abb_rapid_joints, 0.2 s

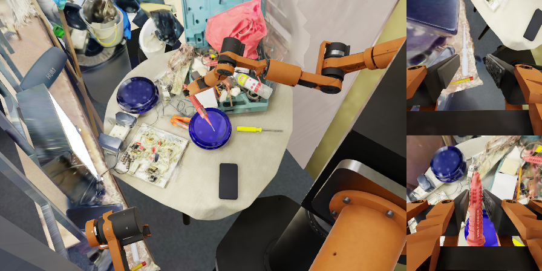R joints 133 -92 -117 -60 -4 75 51, 610 -188 173, 52 -13 -85, -39 -92 -10, 24. L joints -95 -70 119 -116 -28 98 -3, 409 329 204, 9 -22 -97, -58 -80 13, 47. Camera 97 430 1202, 31 -42 -86, -81 -59 0
T_ROB_R: MoveAbsJ [132.8,-92.3,-117.4,-59.7,-3.7,74.5,50.9], vmax, fine, tool0;
T_ROB_R: g_MoveTo 24.1;
T_ROB_L: MoveAbsJ [-95.5,-70.1,119.1,-115.6,-28.1,97.5,-2.9], vmax, fine, tool0;
T_ROB_L: g_MoveTo 47.0;

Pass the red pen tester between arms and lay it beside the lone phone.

T_ROB_R: MoveAbsJ [123.9,-94.2,-115.7,-61.5,-4.4,62.2,55.5], vmax, fine, tool0;
T_ROB_R: g_MoveTo 10.1;
T_ROB_L: MoveAbsJ [-95.3,-70.2,119.2,-115.2,-28.1,97.5,-2.9], vmax, fine, tool0;
T_ROB_L: g_MoveTo 49.4;
